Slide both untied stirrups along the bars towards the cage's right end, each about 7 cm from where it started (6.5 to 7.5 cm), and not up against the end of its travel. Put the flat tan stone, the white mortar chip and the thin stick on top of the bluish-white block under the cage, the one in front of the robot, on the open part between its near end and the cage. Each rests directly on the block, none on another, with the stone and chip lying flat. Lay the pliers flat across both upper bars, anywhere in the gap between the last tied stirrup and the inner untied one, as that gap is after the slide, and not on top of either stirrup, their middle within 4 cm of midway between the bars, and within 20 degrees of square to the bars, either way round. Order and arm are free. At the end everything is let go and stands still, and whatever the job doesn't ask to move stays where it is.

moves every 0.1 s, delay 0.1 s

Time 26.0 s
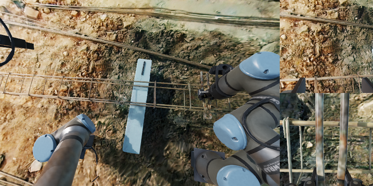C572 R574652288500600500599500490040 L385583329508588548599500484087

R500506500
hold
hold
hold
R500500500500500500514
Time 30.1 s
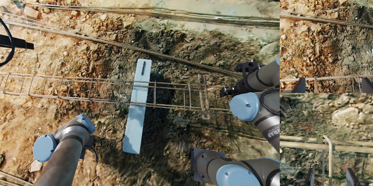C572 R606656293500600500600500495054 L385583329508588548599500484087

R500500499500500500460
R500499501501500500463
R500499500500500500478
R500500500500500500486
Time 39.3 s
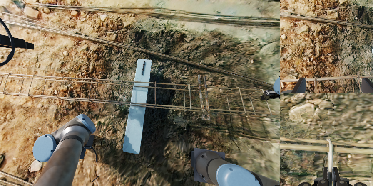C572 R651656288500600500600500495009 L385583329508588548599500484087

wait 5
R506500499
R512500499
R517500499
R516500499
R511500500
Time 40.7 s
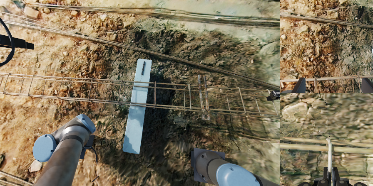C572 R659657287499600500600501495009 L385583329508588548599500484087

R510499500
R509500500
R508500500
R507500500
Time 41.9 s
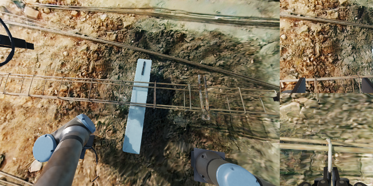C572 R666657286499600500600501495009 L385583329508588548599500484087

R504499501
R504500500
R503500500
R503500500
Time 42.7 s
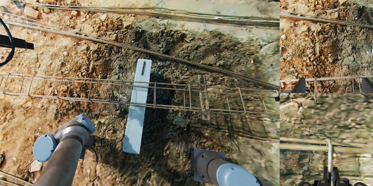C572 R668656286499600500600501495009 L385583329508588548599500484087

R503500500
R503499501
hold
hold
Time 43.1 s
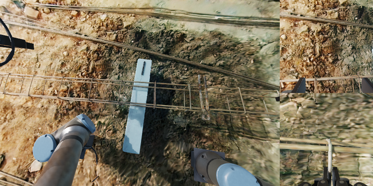C572 R669657286499600500600501495009 L385583329508588548599500484087

hold
hold
R500500500500500500533
R500500500500500500533
R500500500500500500532
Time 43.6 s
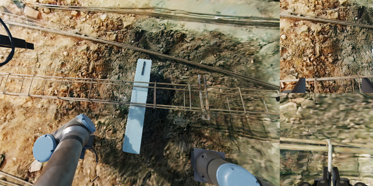C572 R669656286500600500600500495016 L385583329508588548599500484087

R500500500500500500520
R500494500500500500507
R500488500
R500482500
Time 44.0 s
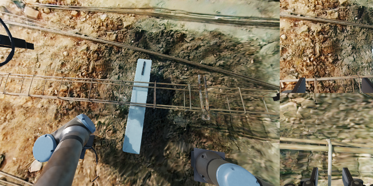C572 R669656286499600499600501495042 L385583329508588548599500484087

R500482500
R500482500
R500483500
R500485500
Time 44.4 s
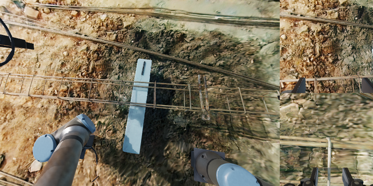C572 R669650286499600499600501495042 L385583329508588548599500484087

R500491500
R500496500
hold
hold
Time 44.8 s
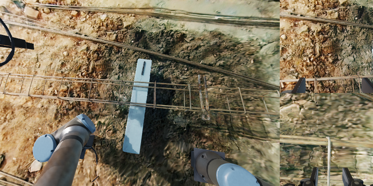C572 R669647286499600499600501495042 L385583329508588548599500484087

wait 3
R498500501500499500500
R490499505500496500500
R478497510500493500500
R465497514500488500500
R453496517500485500500
R443496518499481499500
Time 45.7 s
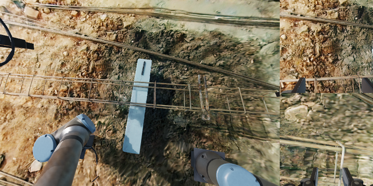C572 R661645290500600500600500506042 L385583329508588548599500484087

R433494518499478499500
R426495515499475499500
R420495510499472500500
R416496504499470500500
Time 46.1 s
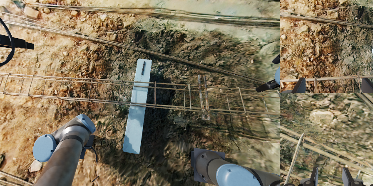C572 R636643297501600499594499534042 L385583329508588548599500484087

R412496498499468500500
R412497491499467499500
R413498483499466499500
R417500475500465499500
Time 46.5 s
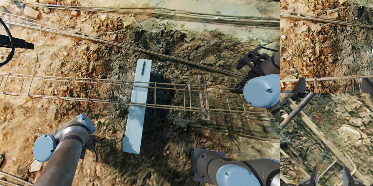C572 R604641297502600499573500568042 L385583329508588548599500484087

R421502469500464499500
R427503463499463499500
R434504459499464499500
R441506456499464499500
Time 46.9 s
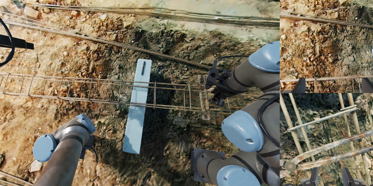C572 R576641286503600499535499594042 L385583329508588548599500484087

R448508455500465499500
R456509455500466498500
R463509455500467499500
R470510457500469499500
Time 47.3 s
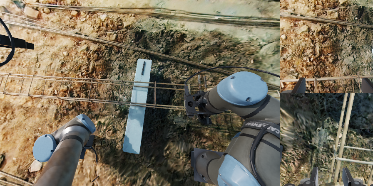C572 R557644270505600501491499600042 L385583329508588548599500484087

R475510460500471499500
R480511464500473498500
R485510468500475499500
R489510472500478499500
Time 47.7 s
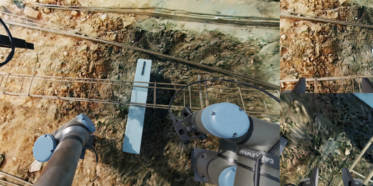C572 R547647257505600503456499590042 L385583329508588548599500484087

R492509477500482499500
R494508482500486499500
R496506487500490499500
R498504492500494500500
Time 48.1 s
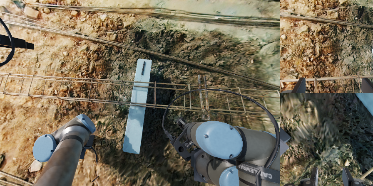C572 R544650249505600504437500578042 L385583329508588548599500484087

R499502496500497499500
hold
hold
hold
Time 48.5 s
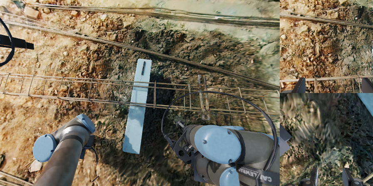C572 R543650247505600505434500575042 L385583329508588548599500484087

hold
R499503502
R495510506502499498500
R490520512505498496500
R486532518507497493500
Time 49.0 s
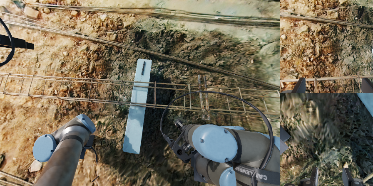C572 R542652249507600506434500575042 L385583329508588548599500484087

R485541523509497491500
R486549526511496490500
R490554528513495489500
R495558529513494488500
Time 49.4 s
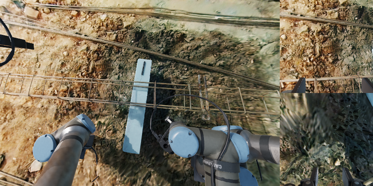C572 R537667257517597519431498572042 L385583329508588548599500484087

R502558530514493487500
R508556529514492487500
R514551528515491488500
R519545527514491489500
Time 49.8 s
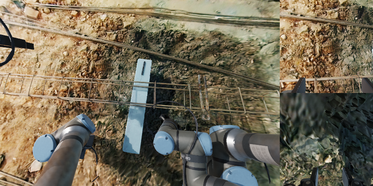C572 R538688268529588537424498565042 L385583329508588548599500484087

R522536525514492489500
R522528522512492490500
R521521519511493491500
R519515516508493493500
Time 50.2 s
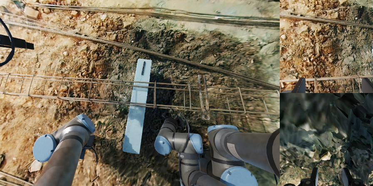C572 R545701277536576554417499556042 L385583329508588548599500484087

R515509512506495495500
R509505507504497497500
R504502503
hold
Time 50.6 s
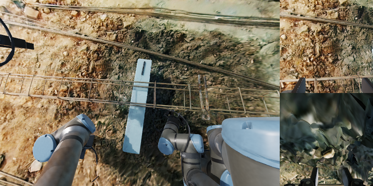C572 R550704281537570562414500551042 L385583329508588548599500484087

hold
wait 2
R501502502
R502509506499499499500
R505517512
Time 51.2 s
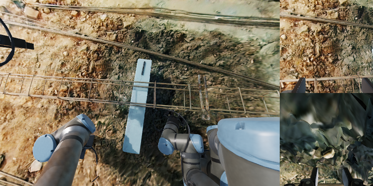C572 R550705281537570562414500551042 L385583329508588548599500484087

R507523516499498498500
R510524517499499498500
R511521515499499497500
R509515511
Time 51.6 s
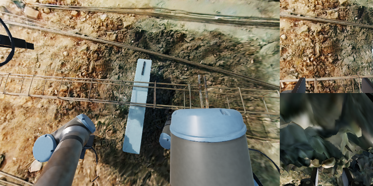C572 R553713286537570561413502550042 L385583329508588548599500484087

R505507505
R502502502
hold
hold
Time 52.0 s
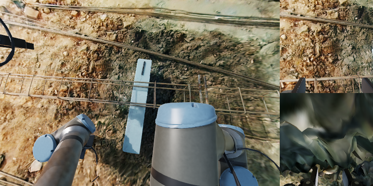C572 R554715288538569561413504549042 L385583329508588548599500484087

hold
R500500500500500500460
R500500500500500500460
R500500500500500500460
R500501500500500500474
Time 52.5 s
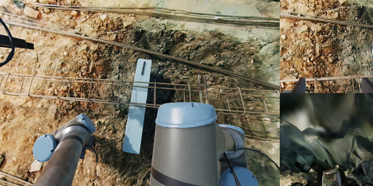C572 R555715288538569561413504549026 L385583329508588548599500484087

R500501500500500500475
R500500500500500500475
hold
hold
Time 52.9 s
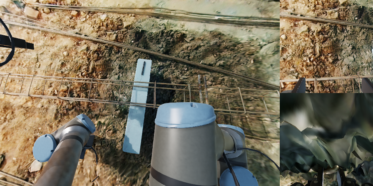C572 R554715289538569562413503549025 L385583329508588548599500484087

hold
hold
R500497499
R500494499
R498490496
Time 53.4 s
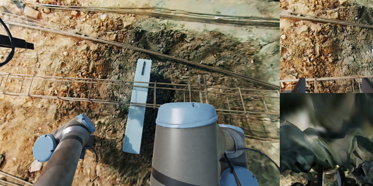C572 R555715288538569561413504549025 L385583329508588548599500484087

R495489493
R493488490
R494488490
R495489491
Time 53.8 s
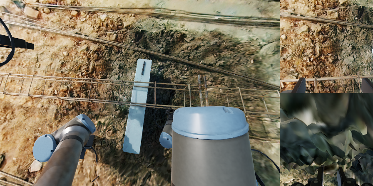C572 R553711286538569561413504550025 L385583329508588548599500484087

R497494495
R498498498
hold
hold
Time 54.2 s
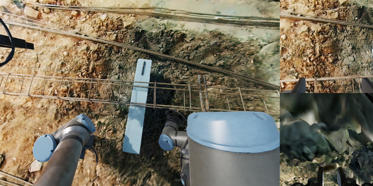C572 R552709284538569561413504550025 L385583329508588548599500484087

hold
R498499499
R490496497500497500490
R479493493500495500490
R467488489501492501490
R458484483501491501490
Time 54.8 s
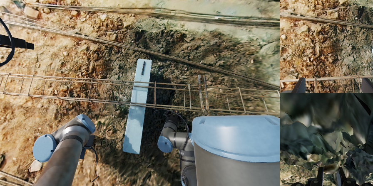C572 R548707282536569563411504546025 L385583329508588548599500484087

R451479478501488501490
R446475471501487500490
R445470465501485501490
R446464458501484501490
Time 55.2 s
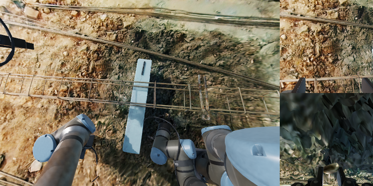C572 R530700274526568568405503532025 L385583329508588548599500484087

R449460453501483501490
R454456449502483501490
R460454447502483502490
R467451447501483502490
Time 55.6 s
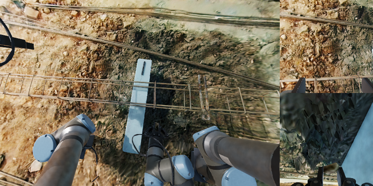C572 R512685258510567574401502511025 L385583329508588548599500484087

R475451449501483502490
R482451452501483501490
R489453457501484502490
R494456463501486501490
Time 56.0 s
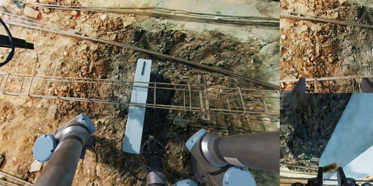C572 R503667240493566575401500490025 L385583329508588548599500484087

R498461469500487502490
R500467475500489501490
R501473481500491501490
R501480487501494501490
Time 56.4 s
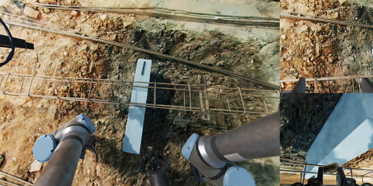C572 R502653229480565573403499474025 L385583329508588548599500484087

R501487493500496501490
R500494497
R500498499
hold
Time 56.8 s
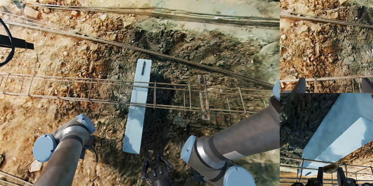C572 R502649226476565572405498470025 L385583329508588548599500484087

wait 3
R497501499
R490506497500502500490
R480514496500504500490
R471524497500506500490
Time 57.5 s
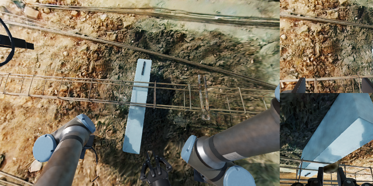C572 R500650226477565572404498471025 L385583329508588548599500484087

R465532501500507500490
R463538507500508499490
R464541513501508499490
R469541517501507500490
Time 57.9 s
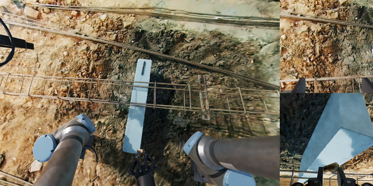C572 R488662227484565574402498480025 L385583329508588548599500484087

R476536517501505500490
R485524513500504500490
R493511506
R498502502
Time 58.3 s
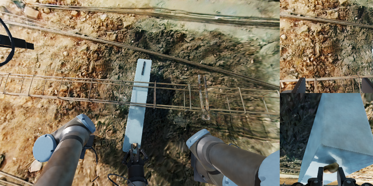C572 R480674232489565575401499486025 L385583329508588548599500484087

hold
hold
hold
R500500500500500500540
R500500500500500500540
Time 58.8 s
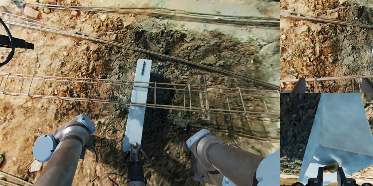C572 R480674232489565575401499486025 L385583329508588548599500484087

R500500500500500500540
R500500500500500500540
R500494500500500500540
R500488500500500500529
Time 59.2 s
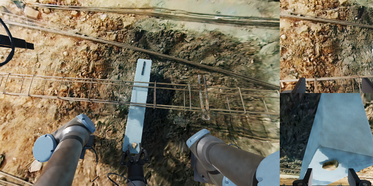C572 R480674232489565575401499486065 L385583329508588548599500484087

R500483500500500500516
R500483500
R500483500
R500484500
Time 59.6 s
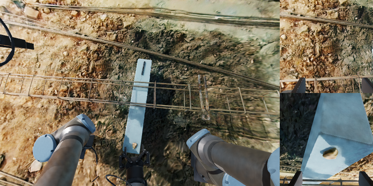C572 R480668232489565575401499486087 L385583329508588548599500484087

R500490500
R500496500
hold
hold
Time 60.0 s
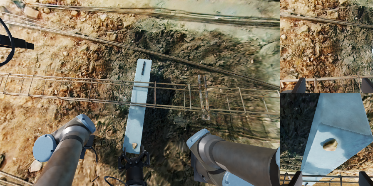C572 R480665232489565575401499487087 L385583329508588548599500484087

R502499503499501500500
R507495513497506501500
R517488526494512501500
R527481539491519501500
R538474547488525502500
R549469552486530503500
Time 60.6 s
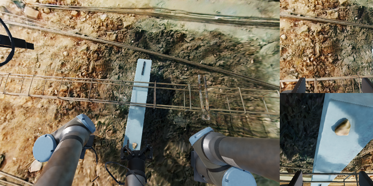C572 R487660242501571571400497504087 L385583329508588548599500484087

R561464552485533505500
R571461549484535506500
R579458542484537508500
R585456533484537510500
